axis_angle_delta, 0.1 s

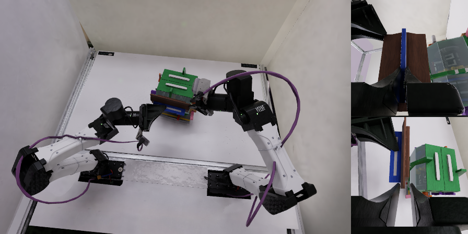R 206 -83 346, 25 88 -40, 95 -15 26, 19. L 201 24 288, 13 -99 -3, 24 6 -97, 8. Camera -161 -50 922, 47 3 -88, 10 -99 2

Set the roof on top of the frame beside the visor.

right position: -0.4 -0.8 0.2; rotation: -0.38 0.59 0.71 0.2; gripper: 2.0
left position: 0.0 0.1 1.5; rotation: -0.60 -0.80 0.00 3.3; gripper: 0.0
